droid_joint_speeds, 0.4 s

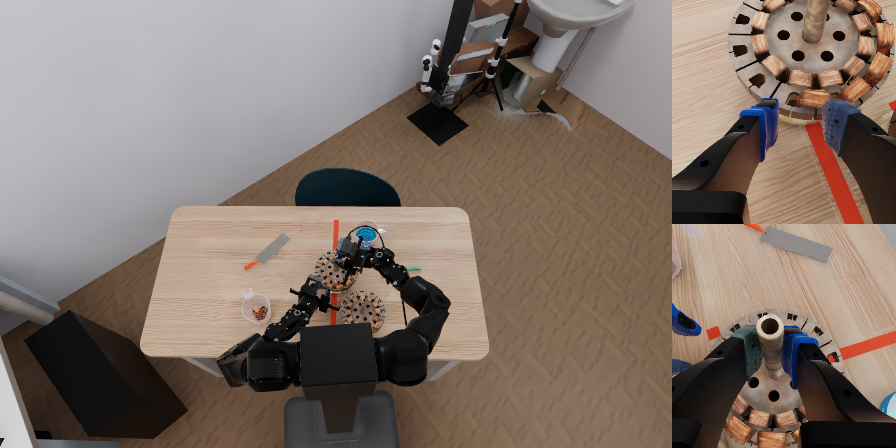R joints 53 34 -69 66 44 32 -6, 370 -9 175, 34 74 -58, 91 -41 1, 14. L joints -17 -34 59 93 -39 22 12, 297 40 115, 73 -36 -58, -44 -90 1, 31. Camera -161 -8 1370, 48 -1 -88, -6 -100 -2

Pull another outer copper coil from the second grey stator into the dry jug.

[0.01, 0.00, 0.00, -0.01, 0.01, 0.01, -0.01, 1.00, -0.04, 0.16, 0.03, -0.16, 0.04, 0.02, -0.02, 0.67]
